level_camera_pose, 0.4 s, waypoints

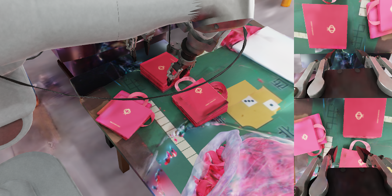R 100 686 727, -21 96 19, 74 2 67, 61. L -25 690 868, 8 99 -11, -72 -2 -69, 61. Camera 778, 0 73 68, 100 0 0
R525672432479596519574502567061 L494673467508599489428498431061

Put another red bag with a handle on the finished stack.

R506671405479596516563501578061 L473672433513598487437498422061
